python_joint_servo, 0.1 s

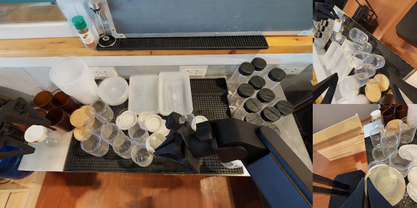R joints -66 42 78 -61 -100 66 48, 481 -154 181, -11 87 -48, 94 -7 -34, 3. L joints 85 -37 -80 78 -15 -63 44, 500 123 243, -7 -71 -71, -60 59 -54, 84. Camera 416 -168 576, 45 5 -89, 3 -100 -4
right.servo_j([-1.158, 0.726, 1.357, -1.061, -1.752, 1.157, 0.837])
right.gripper.move(0.003)
left.servo_j([1.483, -0.654, -1.392, 1.367, -0.258, -1.105, 0.774])
left.gripper.move(0.084)

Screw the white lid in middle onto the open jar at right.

right.servo_j([-1.121, 0.750, 1.378, -1.118, -1.885, 1.101, 0.807])
right.gripper.move(0.000)
left.servo_j([1.394, -0.673, -1.284, 1.392, -0.080, -1.099, 0.635])
left.gripper.move(0.086)
